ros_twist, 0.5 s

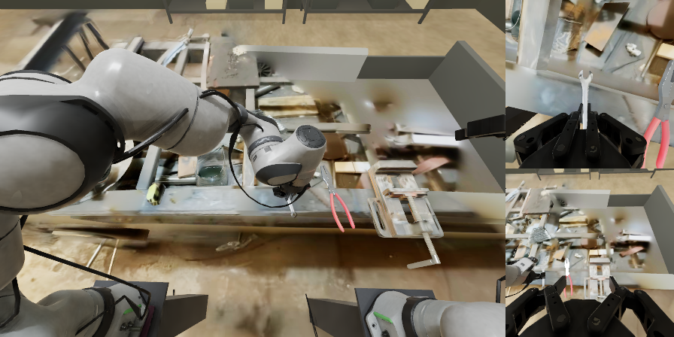R 349 -455 390, 48 -2 -88, 0 -100 2, 88. L 365 -115 20, 1 0 -100, 25 -97 1, 12. Camera 66 2 715, 51 2 -86, 2 -100 -1

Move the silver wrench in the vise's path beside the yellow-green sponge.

right_twist: {linear: {x: 0.000, y: 0.000, z: 0.000}, angular: {x: 0.00, y: 0.00, z: 0.00}}
right_gripper: {position: 0.088}
left_twist: {linear: {x: 0.002, y: 0.260, z: 0.015}, angular: {x: 0.00, y: 0.01, z: -0.16}}
left_gripper: {position: 0.000}
